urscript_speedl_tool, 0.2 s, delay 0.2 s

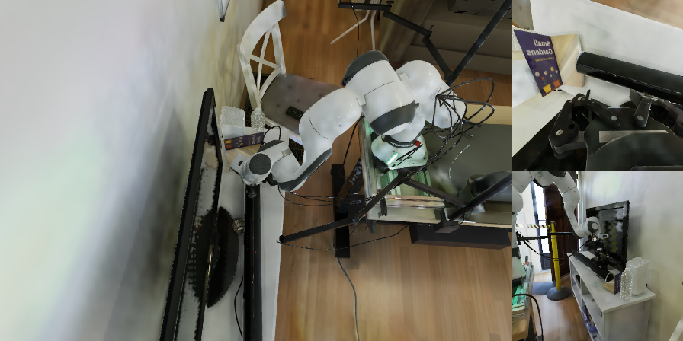R -41 1181 551, -16 95 27, 20 30 -93, 88. Camera 1309, 0 89 45, 100 0 0

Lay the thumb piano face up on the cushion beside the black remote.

speedl(in_tool([-0.074, 0.220, -0.027, -0.42, -0.04, 0.22]), a=5)
rq_move(0)
